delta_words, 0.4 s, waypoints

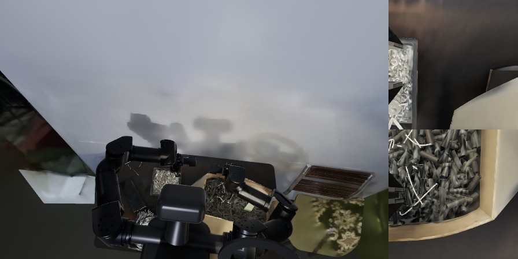R 237 1212 440, -2 100 0, 23 0 97, 8. L -64 1213 506, 14 99 2, -2 2 -100, 43. Camera 1357, 2 82 57, 100 -3 0

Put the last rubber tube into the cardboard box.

R left 1 down 37 near 21 tipaway 1 ccw 1 tipright 1 close 8 L left 39 down 18 away 25 cw 1 tipleft 4 close 1
